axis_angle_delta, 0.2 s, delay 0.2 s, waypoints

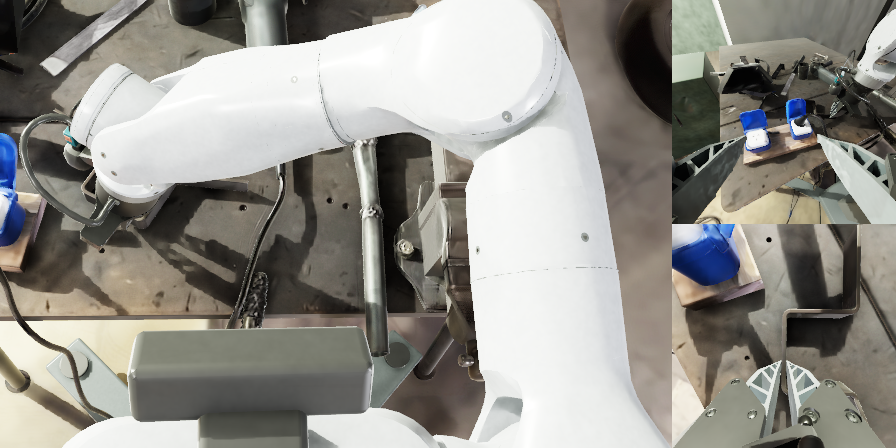R 357 138 21, 11 18 -98, 87 -50 1, 5. L 254 392 205, 74 -33 -59, -41 -91 0, 83. Camera -8 7 847, 39 -13 -91, -5 -99 12

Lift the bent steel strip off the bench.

right position: 0.0 0.0 0.2; rotation: -0.09 0.53 0.84 0.4; gripper: 0.0
left gripper: 7.8
